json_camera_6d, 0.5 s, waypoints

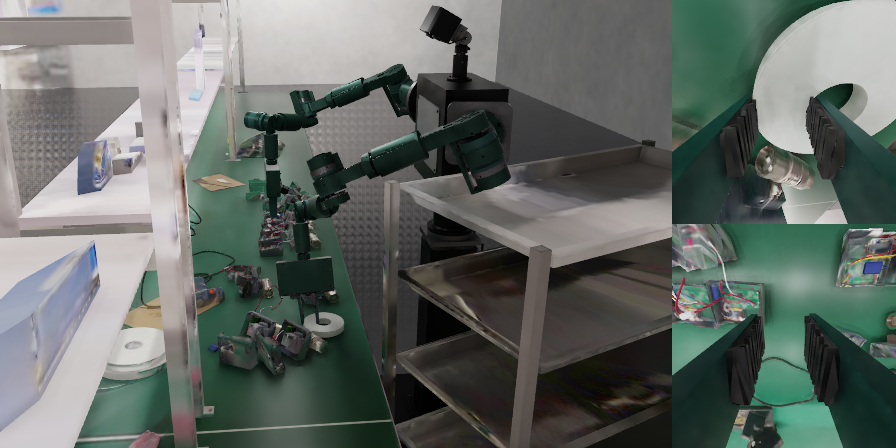R -207 -42 2182, 0 93 38, 14 37 -92, 26. L -71 259 1800, 10 99 6, 99 -10 2, 33. Camera 891, 0 -94 -34
{"right": {"position": [-0.207, -0.042, 2.182], "rotation": [0.990, -0.050, 0.130, 0.140, 0.375, -0.917], "gripper": 0.026}, "left": {"position": [-0.071, 0.259, 1.800], "rotation": [-0.024, -0.054, 0.998, 0.995, -0.100, 0.019], "gripper": 0.033}}

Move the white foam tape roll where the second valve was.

{"right": {"position": [-0.206, -0.042, 2.182], "rotation": [0.990, -0.051, 0.131, 0.140, 0.375, -0.917], "gripper": 0.025}, "left": {"position": [-0.123, 0.233, 1.834], "rotation": [-0.023, -0.097, 0.995, 0.997, -0.078, 0.016], "gripper": 0.026}}
